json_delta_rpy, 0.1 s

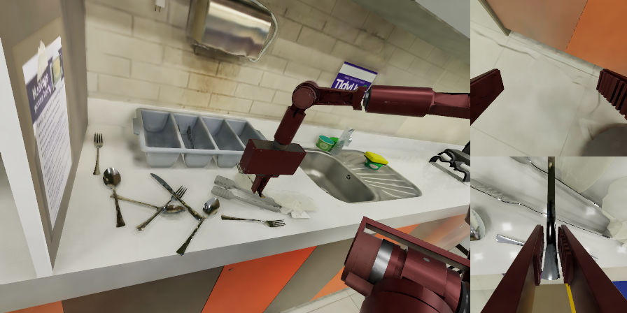R 413 -548 87, 4 -3 -100, -48 -88 1, 13. L 483 391 -438, 53 -1 -85, -3 -100 0, 92. Base. Head -49 40. Camera 205 -33 491, 45 -73 -51, -70 -65 30

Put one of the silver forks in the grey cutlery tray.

{"right": {"position": {"x": 8.5, "y": -14.2, "z": 18.6}, "rotation": {"roll": -0.1, "pitch": -0.7, "yaw": 1.0}, "grip": 0.00}, "base": {"forward": 0.0, "left": 0.0, "turn_left": -0.1}}
